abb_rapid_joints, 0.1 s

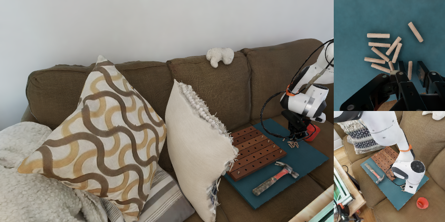R joints -18 71 -14 -97 44 162 38, 450 -342 59, -2 -1 -100, 97 -24 -1, 24. Camera 1 733 880, 70 -37 -60, -43 -90 5
MoveAbsJ [-18.0,70.7,-14.3,-97.4,44.2,162.1,37.7], vmax, fine, tool0;
g_MoveTo 24.2;

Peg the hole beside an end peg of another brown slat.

MoveAbsJ [-14.3,71.9,-16.1,-96.2,44.4,163.3,42.1], vmax, fine, tool0;
g_MoveTo 24.3;
